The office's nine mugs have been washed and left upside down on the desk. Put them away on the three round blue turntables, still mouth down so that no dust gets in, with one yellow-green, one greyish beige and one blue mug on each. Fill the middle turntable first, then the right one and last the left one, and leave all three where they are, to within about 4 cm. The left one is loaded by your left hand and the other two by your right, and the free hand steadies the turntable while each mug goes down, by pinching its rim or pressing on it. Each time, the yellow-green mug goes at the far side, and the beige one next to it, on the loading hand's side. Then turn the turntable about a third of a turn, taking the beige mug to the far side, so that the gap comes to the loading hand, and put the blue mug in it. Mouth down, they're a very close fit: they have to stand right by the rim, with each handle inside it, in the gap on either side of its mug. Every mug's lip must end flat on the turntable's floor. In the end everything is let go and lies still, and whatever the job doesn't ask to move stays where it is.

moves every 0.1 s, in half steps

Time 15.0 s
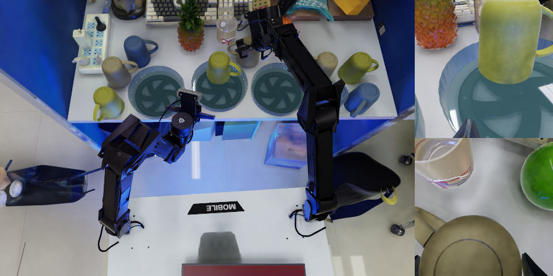C571 R540709409477582553592500540077 L492718362526525593596497474000

R498416490500490500490 L497514495
R494392478500484500490 L498514496
R491388451500474500490 L498514496
R488394428502468499490 L497514495
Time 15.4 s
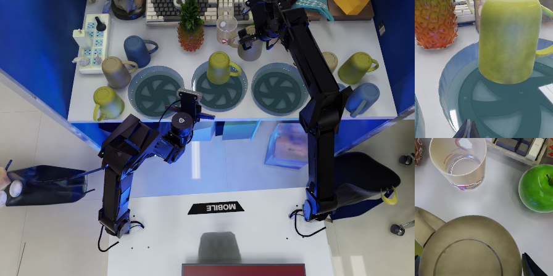C571 R539691404472582550587500549077 L492718362526525593596497474000

R480414406502460499490 L497514495
R473434391502454499490 L498514496
R466460384500446500490 L498514496
R457474383503442501490 L499514494
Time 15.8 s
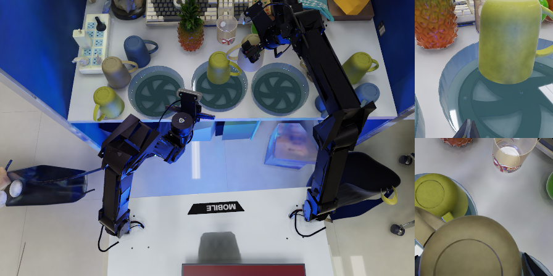C571 R536681384461583540571499571077 L492718362526525593596497474000

R455490399503440501490 L497514495
R454500416505440502490 L498514496
R455516442504440503490 L498514496
R455524459503438501490 L497514495
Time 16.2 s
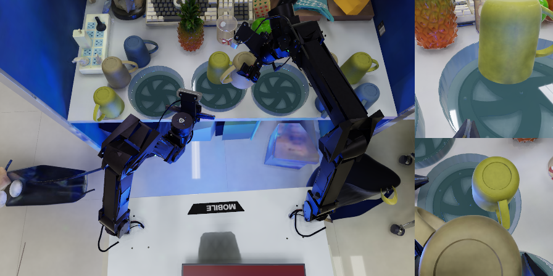C571 R528682370449583525541498591077 L492718362526525593596496474000

R461546483501442502490 L497514495
R467566496501446502490 L498514496
R478562501501460502490 L498514496
R485544500502472504490 L497514495
